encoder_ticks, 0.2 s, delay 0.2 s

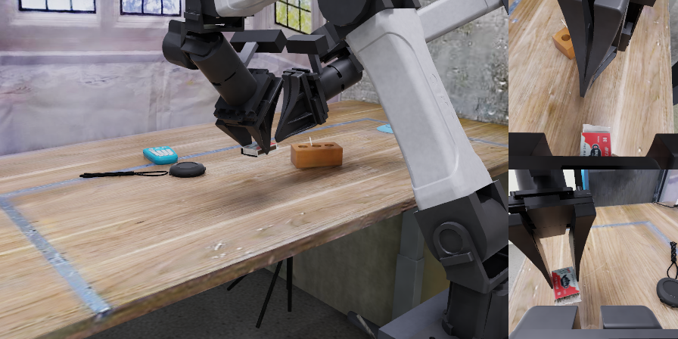R joints 25 131 102 -8 -53 -28, 464 104 98, 10 93 -36, 99 -12 -3, 0. L joints 4 122 106 -68 44 78, 431 190 101, 12 -69 -71, -98 -22 4, 34. Camera -214 717 321, 74 -60 -30, -63 -78 0
2337,3539,3213,1962,1448,1729,0,2088,3434,3257,1273,2550,2930,34

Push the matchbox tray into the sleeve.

2339,3538,3214,1961,1441,1723,0,2088,3429,3257,1272,2554,2933,29
